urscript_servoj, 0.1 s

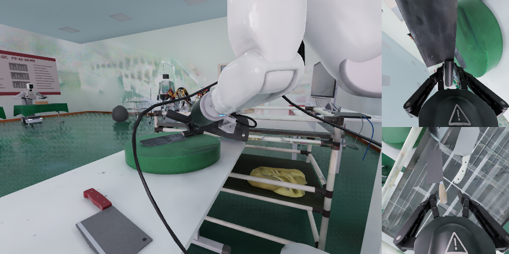R joints 109 -16 -80 32 -71 -85 3, 322 -531 264, 21 24 -95, 68 -73 -3, 61. L joints -28 41 90 -50 129 -76 29, 281 180 206, 74 -61 -29, 5 49 -87, 31. Camera -98 709 306, 57 -80 -19, -82 -58 -2
servoj([1.9006, -0.2855, -1.3955, 0.5652, -1.2377, -1.4755, 0.0586]) # right
rq_move(100) # right
servoj([-0.4858, 0.7232, 1.5621, -0.8749, 2.2558, -1.3339, 0.5035]) # left
rq_move(177) # left

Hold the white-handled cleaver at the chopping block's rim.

servoj([1.8274, -0.2864, -1.3647, 0.5711, -1.1462, -1.3911, 0.1024]) # right
rq_move(99) # right
rq_move(255) # left
